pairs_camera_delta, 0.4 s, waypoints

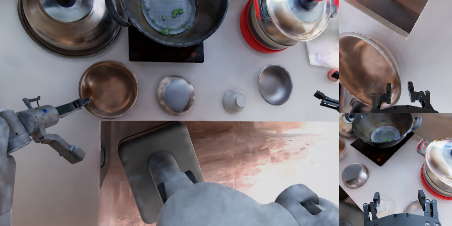R 420 -71 510, -66 -60 45, 72 -68 14, 70. L -292 -26 644, 17 -24 95, -87 42 26, 31. Camera 766, 19 0 -98

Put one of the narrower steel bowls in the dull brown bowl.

R: position x=+2 y=-1 z=+5 rotation rx=+0.0 ry=+0.6 rz=+0.1 | L: position x=-50 y=+31 z=-106 rotation rx=+6.5 ry=+9.2 rz=-13.8 grip=+1
